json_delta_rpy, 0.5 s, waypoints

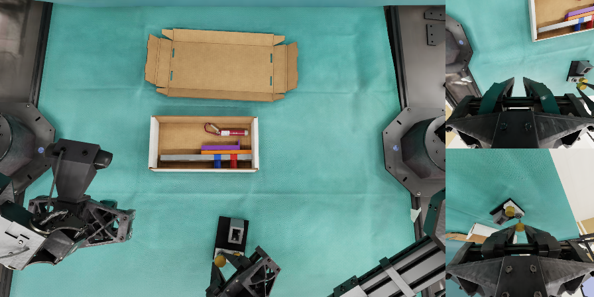R -233 -4 62, 37 34 -87, -70 71 -2, 22. L -134 215 124, 17 -2 -99, -15 -99 0, 21. Camera -130 9 684, 20 -2 -98, 1 -100 2

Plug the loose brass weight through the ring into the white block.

{"right": {"position": {"x": 3.3, "y": -2.6, "z": -7.7}, "rotation": {"roll": -0.7, "pitch": -0.8, "yaw": -0.3}, "grip": 0.00}, "left": {"position": {"x": 0.0, "y": 0.1, "z": 0.0}, "rotation": {"roll": 0.1, "pitch": -0.1, "yaw": 0.0}, "grip": 0.27}}
